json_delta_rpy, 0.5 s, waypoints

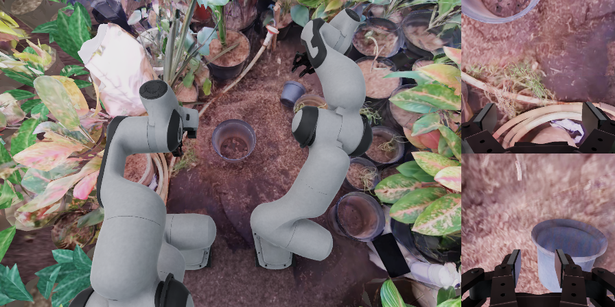R 720 -320 170, 0 34 -94, -34 -89 -32, 35. L 318 187 298, -4 0 -100, -100 0 4, 85. Camera 1 -4 1124, 31 1 -95, -1 -100 -1

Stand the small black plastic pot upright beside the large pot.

{"right": {"position": {"x": 23.4, "y": -16.3, "z": -6.9}, "rotation": {"roll": 4.6, "pitch": -1.4, "yaw": 5.8}}}
